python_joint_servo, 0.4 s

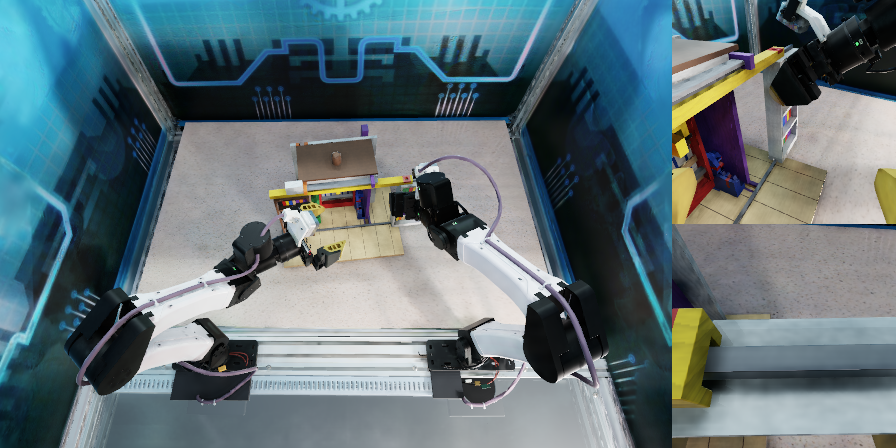R joints 24 73 45 -10 13 12, 357 -185 165, 79 11 -61, 13 -99 -2, 84. L joints -40 68 22 39 19 2, 243 23 211, 50 -86 -11, -87 -50 0, 92. Camera -152 -7 942, 48 2 -88, 0 -100 -2
right.servo_j([0.416, 1.282, 0.788, -0.179, 0.221, 0.205])
right.gripper.move(0.084)
left.servo_j([-0.703, 1.182, 0.392, 0.680, 0.336, 0.036])
left.gripper.move(0.092)

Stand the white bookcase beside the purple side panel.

right.servo_j([0.476, 1.307, 0.797, -0.169, 0.295, 0.251])
right.gripper.move(0.043)
left.gripper.move(0.093)
